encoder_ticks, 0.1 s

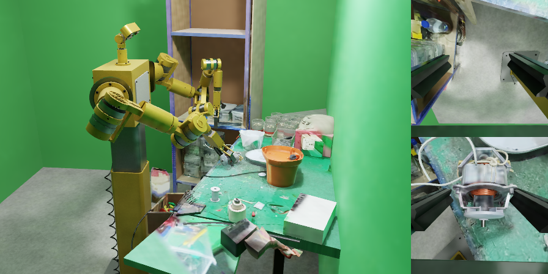R joints -33 106 29 -58 22 68 32, 431 166 30, 43 44 -79, 71 -70 0, 91. L joints 34 50 -62 -114 -78 136 -69, 344 486 100, -2 1 -100, -2 -100 -1, 91. Camera 508 -1777 859, -10 93 -34, 99 10 0
1668,3251,2380,1388,2296,2826,2417,91,2435,2613,1343,749,1164,3595,1259,91

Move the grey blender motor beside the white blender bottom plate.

1682,3230,2373,1301,2310,2897,2448,91,2435,2613,1343,749,1164,3595,1259,91
